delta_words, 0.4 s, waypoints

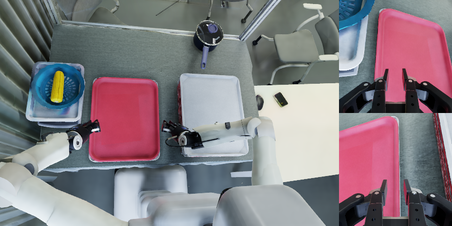R 192 1013 260, -30 77 57, 94 34 4, 30. L -151 1011 245, 26 76 59, 94 -35 4, 29. Camera 1140, 19 94 29, 98 -19 0

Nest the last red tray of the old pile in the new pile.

R left 25 down 49 near 4 tipaway 0 open 1 L left 25 down 51 near 5 tipaway 0 open 1
